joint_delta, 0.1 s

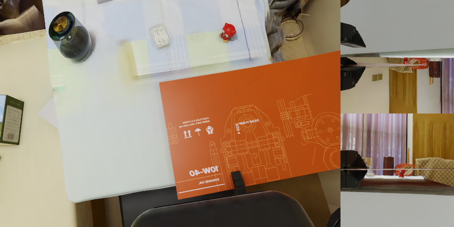R joints 65 -14 30 -105 -101 -35 66, 99 -171 33, 100 2 4, 4 -2 -100, 2. L joints 60 22 -32 -92 78 -18 -61, 15 46 2, 79 -62 0, 0 -1 100, 39. Camera 170 20 774, 20 -3 -98, -16 -99 0

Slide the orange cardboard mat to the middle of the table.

R479510519544466496519498 L500500500500500500500499
